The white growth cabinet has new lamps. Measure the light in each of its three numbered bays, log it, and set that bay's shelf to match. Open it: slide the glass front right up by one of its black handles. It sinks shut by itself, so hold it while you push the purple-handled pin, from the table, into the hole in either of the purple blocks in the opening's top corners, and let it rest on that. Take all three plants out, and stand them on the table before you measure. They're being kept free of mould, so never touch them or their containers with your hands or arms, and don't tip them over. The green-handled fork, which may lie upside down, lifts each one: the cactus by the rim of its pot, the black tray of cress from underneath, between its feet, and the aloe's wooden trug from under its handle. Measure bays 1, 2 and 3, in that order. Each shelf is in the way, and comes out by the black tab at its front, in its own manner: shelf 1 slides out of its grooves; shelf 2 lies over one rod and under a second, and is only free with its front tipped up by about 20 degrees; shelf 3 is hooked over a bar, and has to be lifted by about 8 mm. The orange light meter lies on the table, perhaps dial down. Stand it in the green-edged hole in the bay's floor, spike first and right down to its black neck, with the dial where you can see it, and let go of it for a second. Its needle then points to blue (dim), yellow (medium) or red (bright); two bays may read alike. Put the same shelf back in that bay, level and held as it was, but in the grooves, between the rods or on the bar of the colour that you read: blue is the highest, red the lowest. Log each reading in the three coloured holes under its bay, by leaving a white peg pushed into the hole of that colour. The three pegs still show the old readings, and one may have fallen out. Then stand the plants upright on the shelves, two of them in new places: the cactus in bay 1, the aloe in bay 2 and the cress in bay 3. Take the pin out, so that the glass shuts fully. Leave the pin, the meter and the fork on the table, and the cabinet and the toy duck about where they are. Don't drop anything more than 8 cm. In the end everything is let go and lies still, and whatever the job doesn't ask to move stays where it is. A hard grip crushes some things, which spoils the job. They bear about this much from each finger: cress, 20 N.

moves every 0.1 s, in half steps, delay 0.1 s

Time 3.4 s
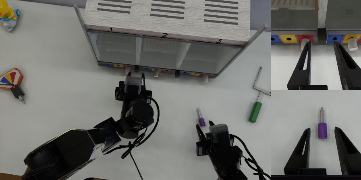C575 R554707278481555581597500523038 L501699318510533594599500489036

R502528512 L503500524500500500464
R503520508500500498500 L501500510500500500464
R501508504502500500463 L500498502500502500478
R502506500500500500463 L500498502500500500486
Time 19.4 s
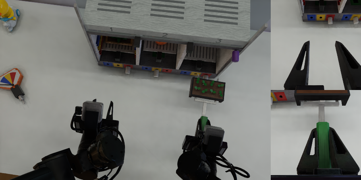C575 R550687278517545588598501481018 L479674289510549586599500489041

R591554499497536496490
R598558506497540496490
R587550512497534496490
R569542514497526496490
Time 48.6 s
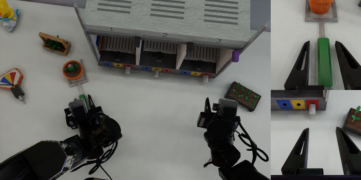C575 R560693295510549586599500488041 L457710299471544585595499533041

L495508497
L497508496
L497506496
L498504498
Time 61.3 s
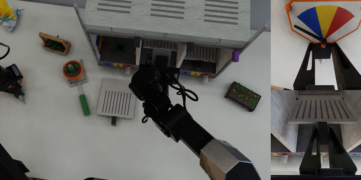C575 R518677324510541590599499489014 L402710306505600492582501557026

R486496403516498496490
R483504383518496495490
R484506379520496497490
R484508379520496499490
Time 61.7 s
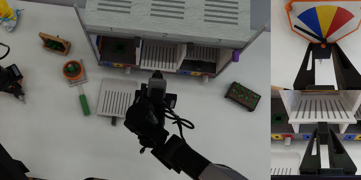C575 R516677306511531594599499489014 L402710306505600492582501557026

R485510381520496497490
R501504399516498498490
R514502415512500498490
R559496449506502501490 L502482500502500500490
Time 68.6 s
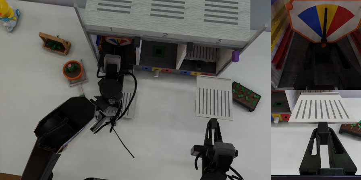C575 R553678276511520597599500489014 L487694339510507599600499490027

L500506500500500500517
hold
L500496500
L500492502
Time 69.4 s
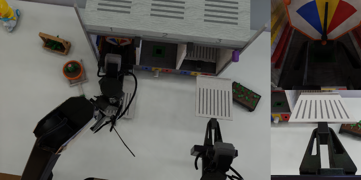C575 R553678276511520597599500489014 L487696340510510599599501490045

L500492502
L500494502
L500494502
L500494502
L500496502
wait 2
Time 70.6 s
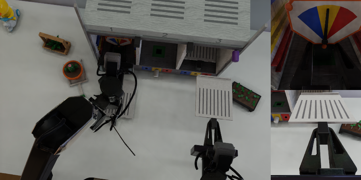C575 R553678276511520597599500489014 L487695340510510599600500490029

L500500500500500500474
L500500500500500500474
L500500500500500500474
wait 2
L500488500
L500474500502500498490
L502456500
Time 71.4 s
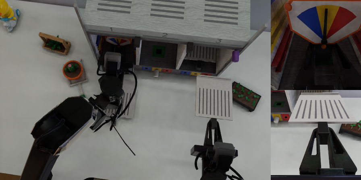C575 R553678276511520597599500489014 L487694340510511599599500490026

L502444500506500497490
L505436493
L508436489
L502460459502502500490
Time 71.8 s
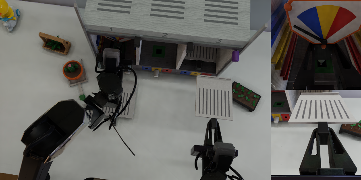C575 R553678276511520597599500489014 L487687340510510599600500490026

L498484432500504500490
L494500406
L495496398
L515490411
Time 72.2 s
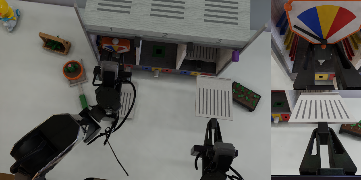C575 R553678276511520597599500489014 L486684327510511599600501490026

L532492429
L578494456502504498490
L616496477503504495490
L632498489503504495490
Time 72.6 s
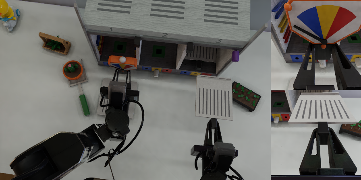C575 R553678276511520597599500489014 L494682316510510599600500490026

L624508490
L589510513498500502490
L560506536
L528504567
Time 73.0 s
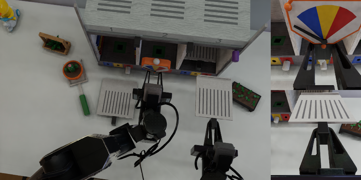C575 R553678276511520597599500489014 L514683315511510599599500488026

L513504587500496500490
L505508586
L507510576500498502490
L509516547
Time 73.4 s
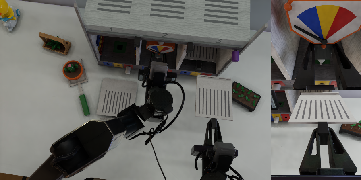C575 R553678276511520597599500489014 L518684331509510599600500491026

L508520527
L503524510500502500490
L502524502
L500516498
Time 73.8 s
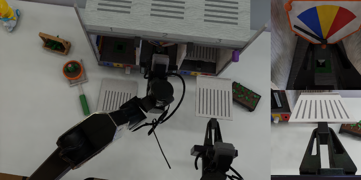C575 R553678276511520597599500489014 L519687336510509599600500490026

L500510500
L500502500
hold
hold
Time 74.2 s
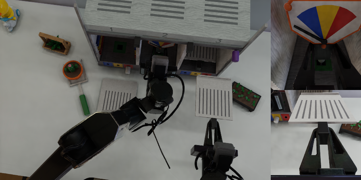C575 R553678276511520597599500489014 L519688336510510599599500490026

L500506500
L498512502
L500520502
L500526502498500500490
L500528500
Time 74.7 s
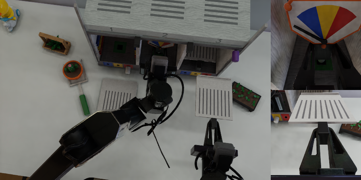C575 R553678276511520597599500489014 L519690336510509599599500490026

L500528500
L500528502
L500526502
L500518500
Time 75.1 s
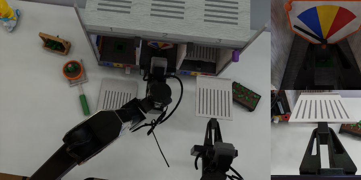C575 R553678276511520597599500489014 L519694337510509599599499490026

L500508500
L500508500
L500506500
L500506500
L500504500
hold
L500504500
L500504500
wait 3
L500506498498500502520
L500508498498500502520
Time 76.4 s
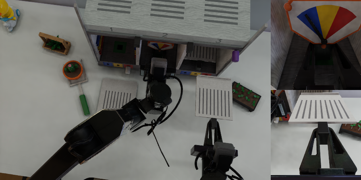C575 R553678276511520597599500489014 L519695337510509599599499490027

L500508500498500502517
L500504500
L500496498
L500490500
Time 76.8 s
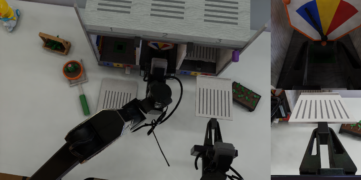C575 R553678276511520597599500489014 L519696337510510599599500490045

L500488500
L500486500
L500484500
L502486500
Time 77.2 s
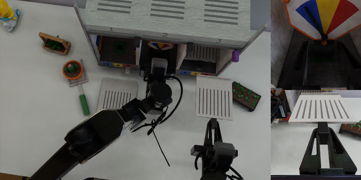C575 R553678276511520597599500489014 L519696337510511599599501490045

L502488500
L502488500
L502490500
L502490500
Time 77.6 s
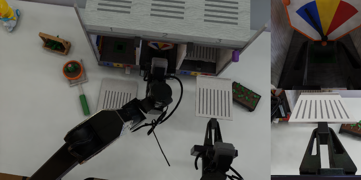C575 R553678276511520597599500489014 L519696337510511599599501490045

L500492500
L500494500
hold
hold
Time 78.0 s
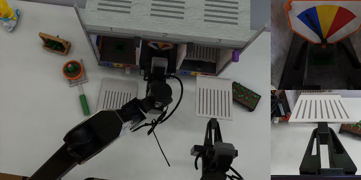C575 R553678276511520597599500489014 L519695337510511599599500490045

hold
hold
L500500500502502500460
L500500500502502500460
L500504500500500500468
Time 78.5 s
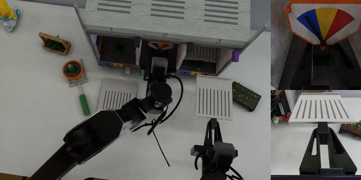C575 R553678276511520597599500489014 L519694337511510599599500489029

L500504500500500500474
L500502500500500500474
L500502500500500500474
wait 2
L500488500
L500472500502500498490
L498458500
L498440500
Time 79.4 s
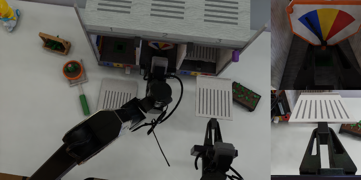C575 R553678276511520597599500489014 L519694337511511599599501489026

L503424490505500493490
L507418477505500491490
L501448441503502495490
L495480408502502500490
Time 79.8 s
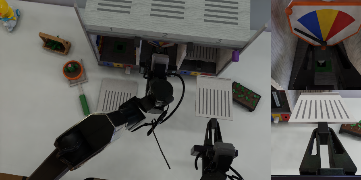C575 R553678276511520597599500489014 L518685334511511599599500489026

L485496395
L477494398
R476496502 L440490438499498496490
R452492505502498500490 L409494473497498496490
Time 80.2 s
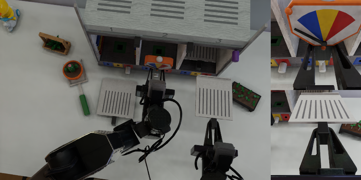C575 R553677276512520597599500488014 L515686316511511599599502489026

R410484509 L370500497496496499490
R387480513504496501490 L351502504494496499490
R365474516504496501490 L355500503496496499490
R361476516504498501490 L369496501497496496490
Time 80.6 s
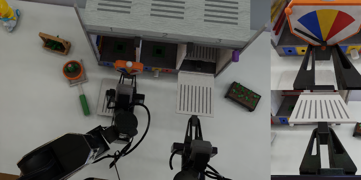C575 R536674277511518598599501489014 L492688314510516598599502489026

R376476520 L413494499
R394478524502500500490 L447492500499500496490
R446478558496504501490 L482490501
R485480591488504504490 L492490501
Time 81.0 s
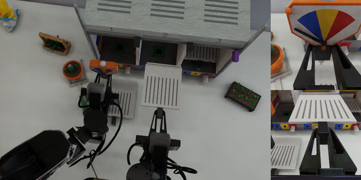C575 R515669282510517598599501490014 L477689314511518598599501489026

R517482613484506504490 L498490500
R519480614482504503490 L500490500
R516482611482504503490 L500492500
R516484611482502503490 L500492500
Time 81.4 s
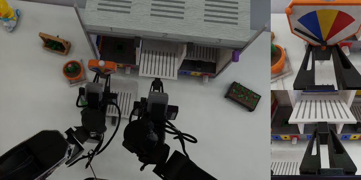C575 R515666302510529595599502489014 L476689314511518598599500489026

R515494599484502502490 L500494500
R515502587484502500490 L500496500
R509512559486500500490
R506516538490500499490
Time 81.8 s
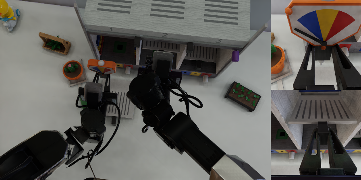C575 R517665320510540591599501489014 L476688314511517598599500489026

R502512516494500499490
R501502506
hold
hold
